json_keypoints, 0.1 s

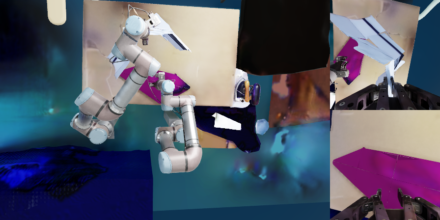R 366 -100 355, 0 22 -98, 1 -98 -22, 42. L 655 -26 737, 9 -18 -98, 99 10 7, 9. Camera 419 1 1956, -15 -11 -98, 2 -99 11
{"right": {"points": [365.8, -126.6, 472.2, 365.7, -69.9, 361.9, 366.3, -130.9, 348.3]}, "left": {"points": [645.1, -3.8, 854.4, 669.7, -24.4, 737.9, 641.0, -27.2, 735.9]}}

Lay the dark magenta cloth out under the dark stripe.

{"right": {"points": [369.1, -238.8, 465.8, 376.5, -193.4, 350.7, 370.3, -254.8, 342.9]}, "left": {"points": [645.4, -3.6, 854.2, 665.6, -24.7, 737.4, 645.6, -26.7, 736.0]}}
